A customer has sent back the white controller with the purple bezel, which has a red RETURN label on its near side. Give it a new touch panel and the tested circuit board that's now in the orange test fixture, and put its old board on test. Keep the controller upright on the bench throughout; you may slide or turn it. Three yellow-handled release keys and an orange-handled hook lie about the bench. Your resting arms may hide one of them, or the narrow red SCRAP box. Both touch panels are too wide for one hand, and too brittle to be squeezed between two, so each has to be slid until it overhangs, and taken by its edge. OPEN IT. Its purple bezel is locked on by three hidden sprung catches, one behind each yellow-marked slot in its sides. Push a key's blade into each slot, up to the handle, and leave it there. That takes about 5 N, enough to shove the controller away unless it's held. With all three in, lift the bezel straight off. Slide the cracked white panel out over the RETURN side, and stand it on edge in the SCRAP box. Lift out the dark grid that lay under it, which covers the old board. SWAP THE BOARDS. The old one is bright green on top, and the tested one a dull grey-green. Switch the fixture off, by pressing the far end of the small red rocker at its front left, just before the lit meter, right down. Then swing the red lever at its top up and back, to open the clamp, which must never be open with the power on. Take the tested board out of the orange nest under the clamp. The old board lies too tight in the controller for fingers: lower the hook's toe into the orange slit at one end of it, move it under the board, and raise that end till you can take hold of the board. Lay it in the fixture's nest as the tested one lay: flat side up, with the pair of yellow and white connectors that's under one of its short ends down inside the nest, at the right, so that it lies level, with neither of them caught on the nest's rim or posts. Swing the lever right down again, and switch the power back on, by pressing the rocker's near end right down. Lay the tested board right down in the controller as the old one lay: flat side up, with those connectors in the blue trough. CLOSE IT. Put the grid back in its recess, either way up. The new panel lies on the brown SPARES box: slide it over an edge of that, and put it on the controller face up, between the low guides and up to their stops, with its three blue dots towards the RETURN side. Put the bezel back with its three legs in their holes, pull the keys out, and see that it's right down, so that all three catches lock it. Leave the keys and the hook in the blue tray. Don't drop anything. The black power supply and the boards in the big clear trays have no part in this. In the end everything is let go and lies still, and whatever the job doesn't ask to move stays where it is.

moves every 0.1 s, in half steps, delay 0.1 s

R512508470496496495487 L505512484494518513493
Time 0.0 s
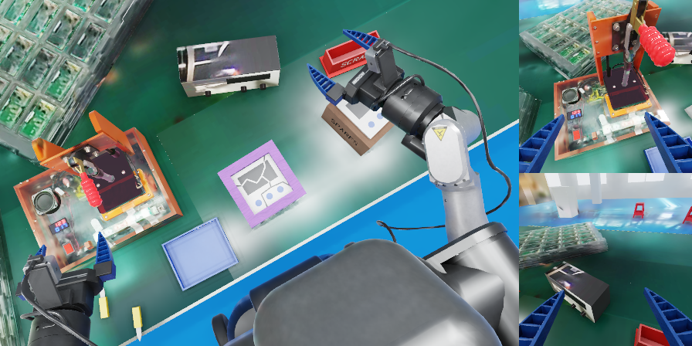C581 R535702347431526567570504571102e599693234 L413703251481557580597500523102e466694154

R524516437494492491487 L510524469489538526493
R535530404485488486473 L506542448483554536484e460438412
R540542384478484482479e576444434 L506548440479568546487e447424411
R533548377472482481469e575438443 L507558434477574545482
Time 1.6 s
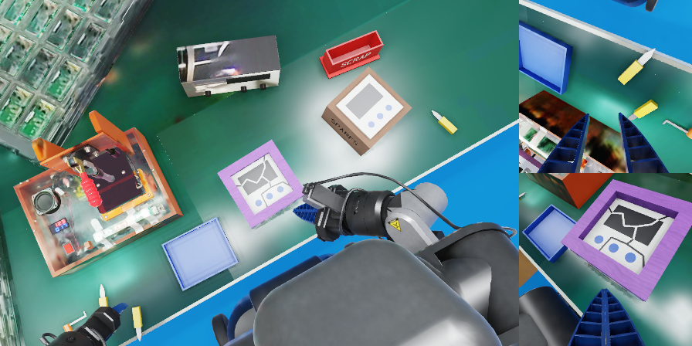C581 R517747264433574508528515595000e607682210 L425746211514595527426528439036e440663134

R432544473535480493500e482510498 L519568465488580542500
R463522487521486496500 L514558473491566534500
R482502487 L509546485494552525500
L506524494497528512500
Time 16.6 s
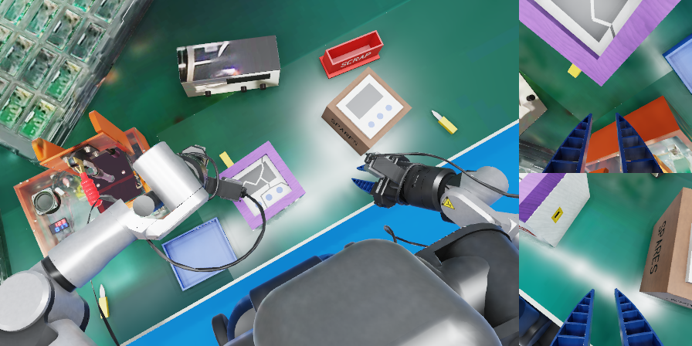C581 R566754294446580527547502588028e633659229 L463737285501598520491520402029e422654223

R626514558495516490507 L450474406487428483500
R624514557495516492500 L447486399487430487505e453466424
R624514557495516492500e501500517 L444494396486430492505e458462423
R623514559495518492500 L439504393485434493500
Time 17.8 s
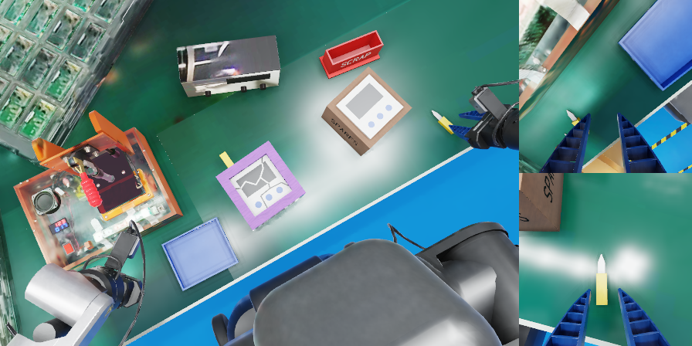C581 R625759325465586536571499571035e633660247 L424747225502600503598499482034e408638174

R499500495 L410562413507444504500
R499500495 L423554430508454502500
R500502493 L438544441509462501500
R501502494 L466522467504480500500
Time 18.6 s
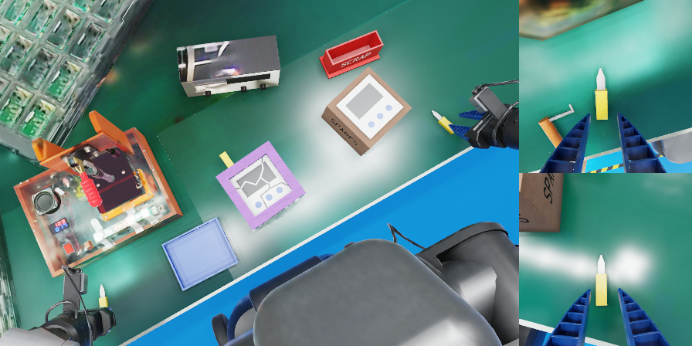C581 R625759325464586536571499571035e633660247 L408759210499600510598499519034e409636165

R500502496 L496500500
R500502496 L496500500
R499502495 L494498499
R499500495 L494498499
R499500495 L494498499
R500502496 L496500500
L496500500
L494498499
R498500496 L494498499
R498500496 L494498499
R499502497 L496500500
R500502496 L496500500
R500502496 L496498500
R499502495 L494498499
R499502495 L494498499
R500502496 L494500499
R499502497 L496500500
L496498500
R498502496 L496498500
R499502495 L496498500
R500502496 L496498500
R500502496 L496498500
R500502496 L496500500
hold
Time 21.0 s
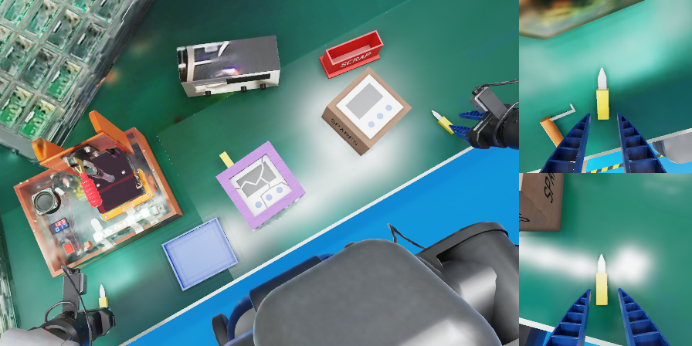C581 R625759325464586536570500571035e633661247 L408759210499600510598499519034e409637165

hold
R496524495498502499495 L495522501502502501500
R493546493498504499495 L492544502501506503500
R491542495 L499542495
R495528497 L502530497
R500516500500500500493 L500518496500500500490
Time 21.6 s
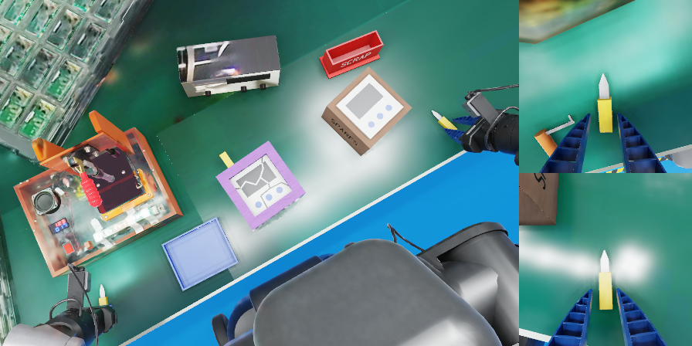C581 R624766324465587536572500570031e631664248 L407766210497599510599501517034e409641166

R500512500500500500493 L500512496500500500490
R498506499500500500472 L500506496498500499470
R498502499500500500475 L502504497498500499475
R498502499498500499484 L499502497500500500484
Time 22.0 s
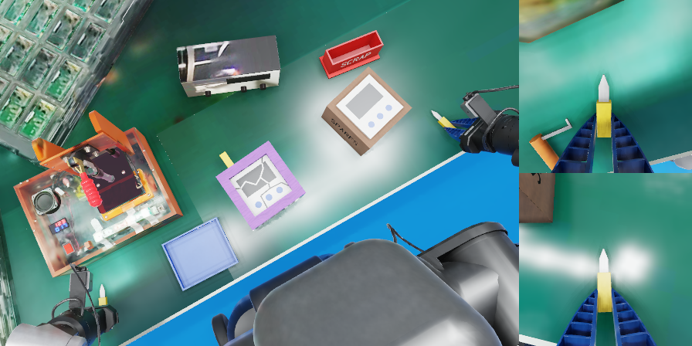C581 R624767324465587536572500570016e630666249 L407767210498599510599500516016e410643166

R499502497498500499484 L499502497500500500484
R499502497500498500484 L499502497500500500484
L500502496
L500502496
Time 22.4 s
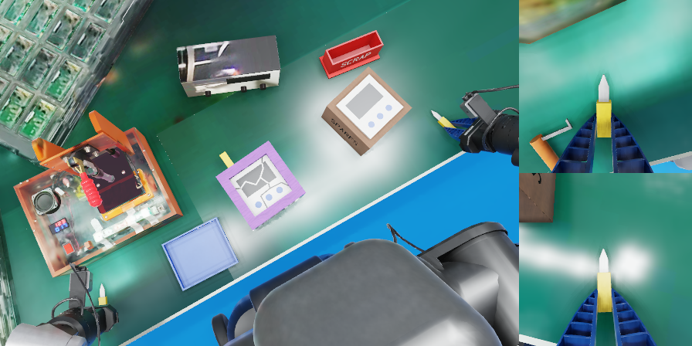C581 R624767324465587536571500570016e630665249 L407767210498599511599500516016e409643166

L500502496
L500502496
L500502496
L500502496
L500502496
L500502496
R500486500 L500486496
R500472500 L500472496
R477462458504472500490 L554472526503506499490
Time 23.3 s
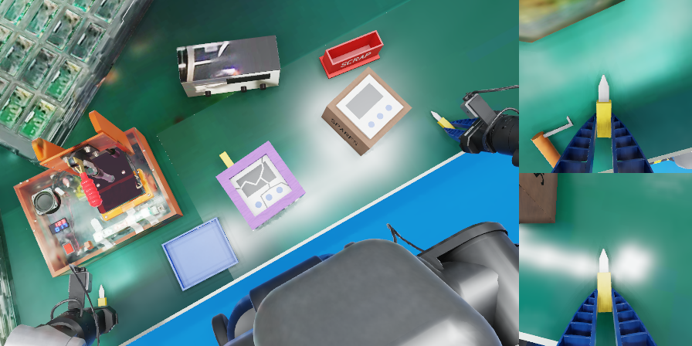C581 R623765324465587535572501570016e631664246 L407765209498599510599500516016e410642166

R452462414508444502490 L607478556510514499490
R431474402507438504490 L635482571514518497490
R415478417509440505490 L633484562510518499490
R394480433506444506490 L634482565510518499490
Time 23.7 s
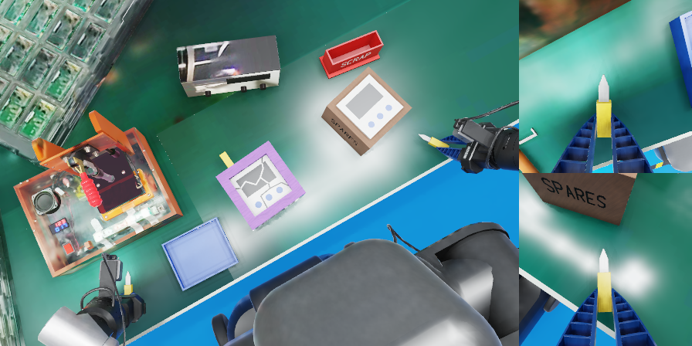C581 R609759306450584522535496594016e634660240 L430761222498599517600501506016e411648167

R386482445504448505490 L635480566511518497490e521586515
R374484456504452505490 L632480569511518497490e531598522
R372484464502456504490 L632482564511516497490
R367482473502458504490 L634480565511516497490
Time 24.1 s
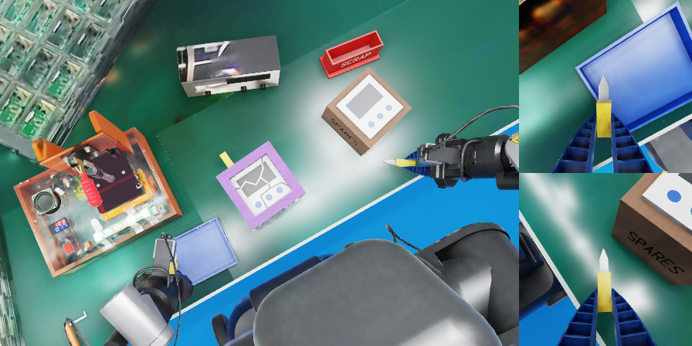C581 R585756296443582505502495600016e634660240 L457757235501597524600501493016e416665174

R365480479503458502490e487522544 L635480566511516497490
R363480487503458499490e477532561 L613482557511514497490
R359480493501460498490 L591486544508512498490
R362490507500454496490 L545494523503506499490
